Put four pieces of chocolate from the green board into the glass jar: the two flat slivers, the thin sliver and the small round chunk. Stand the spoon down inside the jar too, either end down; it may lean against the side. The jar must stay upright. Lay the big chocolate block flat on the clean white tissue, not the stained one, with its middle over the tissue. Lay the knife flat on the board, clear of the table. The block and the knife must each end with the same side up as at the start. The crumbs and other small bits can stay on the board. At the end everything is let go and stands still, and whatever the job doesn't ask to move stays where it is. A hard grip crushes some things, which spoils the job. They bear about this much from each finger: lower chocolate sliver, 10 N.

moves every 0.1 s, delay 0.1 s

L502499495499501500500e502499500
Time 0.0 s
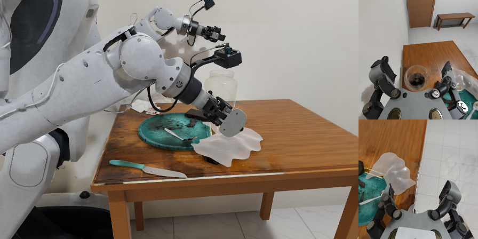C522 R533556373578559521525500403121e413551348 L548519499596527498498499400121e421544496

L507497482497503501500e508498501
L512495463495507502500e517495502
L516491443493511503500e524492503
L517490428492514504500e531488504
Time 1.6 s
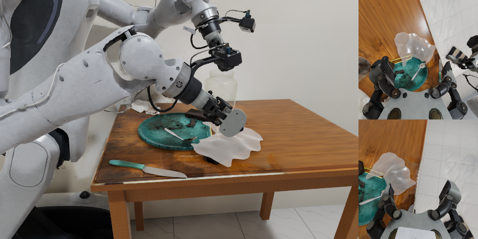C522 R533556373578559521525500403121e413551348 L537541422539587470469481407121e468504503

L495516541516487513500e512460503
L498509540514487510500e509465502
L499504535511489508500e506471502
L500500528507491506500e503478502
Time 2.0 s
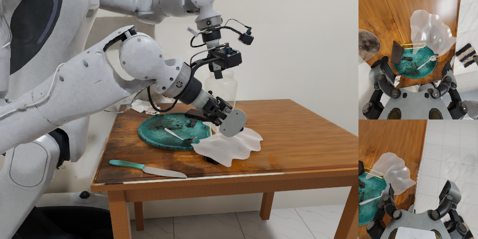C522 R533556373578559521525500403121e413551348 L534547436524597493488496401121e472490504

L501499518504494503500e501487502
L501499508502497501500e501495501
L500500502
hold
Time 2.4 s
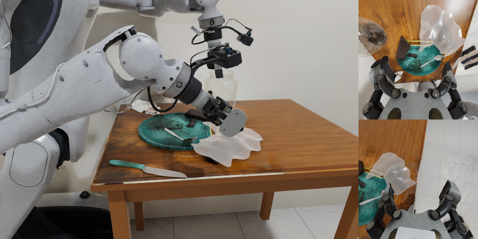C522 R533556373578559521525500403121e413551348 L534547442520598500496501400121e473484504

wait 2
L499501498501502500500e501499499
L496503493502506499500e502496497
L492507485503511499500e503492493
L487511478504516500500e504489489
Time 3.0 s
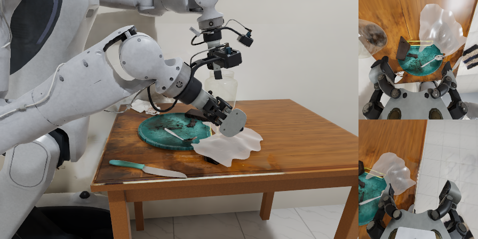C522 R533556373578559521525500403121e413551348 L533548441520598500490502400121e473483503

L482515474504520500500e505485486
L477520474505523501500e505482485
L471525476506525502500e505479482
L467529480505525503500e504477480
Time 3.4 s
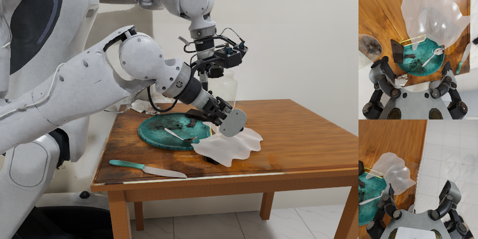C522 R533556373578559521525500403121e413551348 L525555430519598500462507408121e475477498

L464533487505523504500e503475479
L464535497505520506500e501474478
L464535506504517507500e500473477
L468533517504513507500e498473478
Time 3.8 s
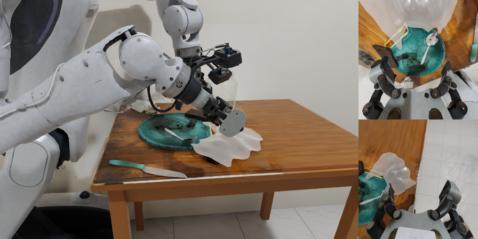C522 R533556373578559521525500403121e413551348 L510568424511599499434506425121e476468489

L472529526504509507500e496473478
L478524531503504506500e495474479
L486518535502499505500e494476480
L493513537501496503500e493478482
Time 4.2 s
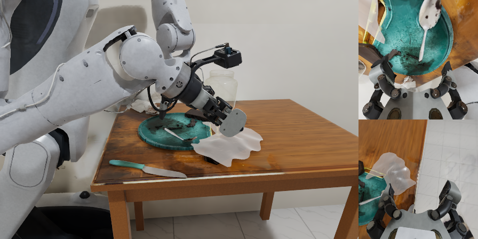C522 R533556373578559521525500403121e413551348 L499579433501600500427500432121e475458481

L501507536501495501500e493481484
L504503533501494500500e493484486
L507500526501494499500e494487488
L506499520500495498500e495490491
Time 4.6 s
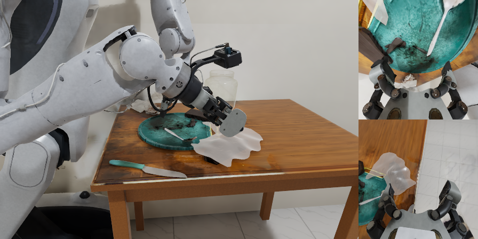C522 R533556373578559521525500403121e413551348 L499582445499600500432499427121e472450475

L504499512500497499500e497494495
L501499507e499497498
hold
hold
